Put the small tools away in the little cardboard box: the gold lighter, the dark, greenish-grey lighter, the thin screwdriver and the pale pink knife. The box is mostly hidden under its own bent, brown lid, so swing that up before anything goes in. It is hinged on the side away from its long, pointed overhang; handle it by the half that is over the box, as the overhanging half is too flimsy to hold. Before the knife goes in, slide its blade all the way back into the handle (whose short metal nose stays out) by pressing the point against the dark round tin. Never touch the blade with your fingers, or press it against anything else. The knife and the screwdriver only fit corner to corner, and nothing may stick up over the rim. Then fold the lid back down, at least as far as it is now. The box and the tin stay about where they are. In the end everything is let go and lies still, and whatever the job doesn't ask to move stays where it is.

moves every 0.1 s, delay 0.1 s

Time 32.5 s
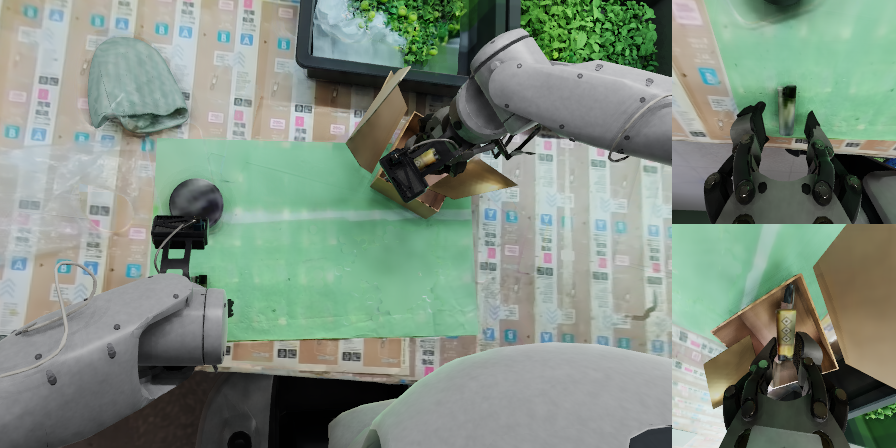C577 R563707316483598490447499585023e629605283 L480714262500599515600500501050e423607221

R501504499 L500503499500500500460
R501502498e496492503 L500501499500500500463
R501502498e496492503 L500501499500500500478
R502500500 L500501499500500500478
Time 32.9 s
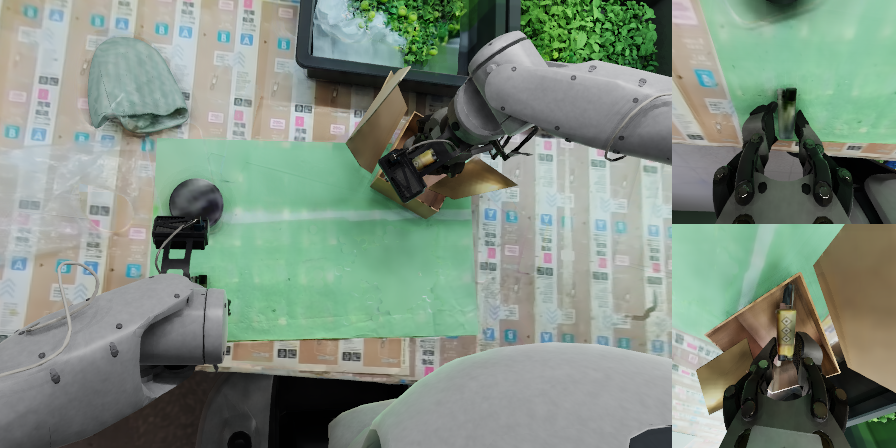C577 R563708316483598490447499585023e628605283 L480715262500599515600500501022e423608221

L500501499500500500478
R501501498
hold
hold
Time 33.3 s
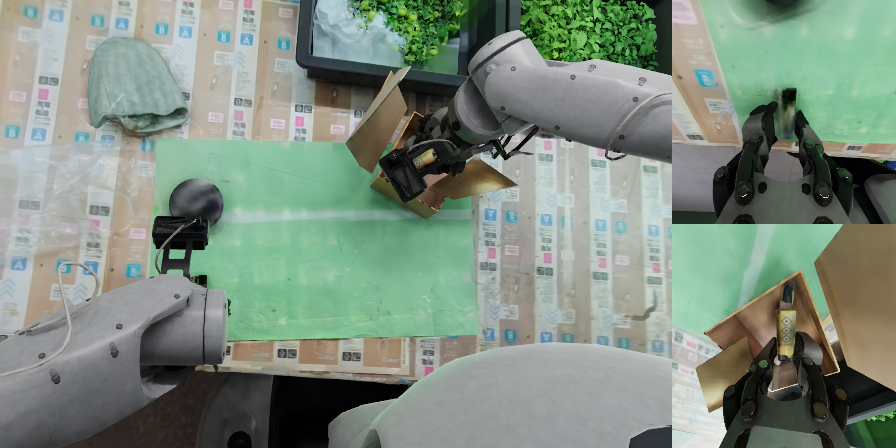C577 R563708315483598490447500584023e628604284 L480715262500599515600500501022e423608221

hold
hold
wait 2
R499500500500500500514 L510483504500504500490
R499501500500500500507 L519465508500507501490
